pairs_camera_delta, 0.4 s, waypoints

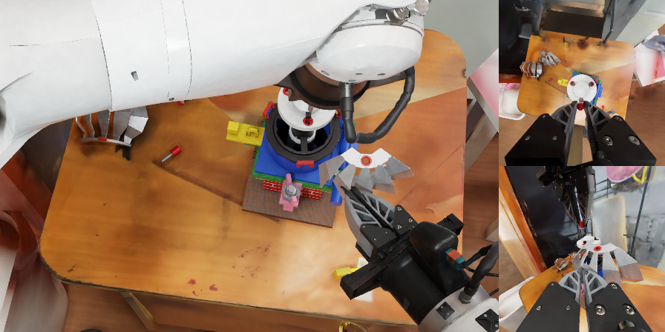R 111 38 769, -54 -67 51, 84 -42 34, 1. L 68 -72 738, -4 17 98, 100 -1 4, 11. Camera 924, 0 -39 -92

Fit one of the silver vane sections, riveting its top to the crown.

R: position x=-22 y=+1 z=-4 rotation rx=+1.5 ry=-0.2 rz=-0.8 grip=-1 | L: position x=+1 y=+0 z=-1 rotation rx=+0.0 ry=+0.2 rz=+0.0 grip=-11
